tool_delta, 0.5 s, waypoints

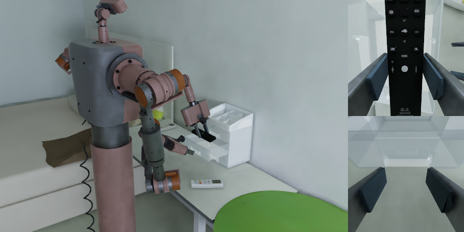R 71 732 1504, 71 51 48, 56 1 -83, 52. L 147 661 1550, 33 94 -11, -81 22 -54, 40. Camera 837, 0 34 94, 100 0 0

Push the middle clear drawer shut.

R500504504499500500501 L493498521500499499460
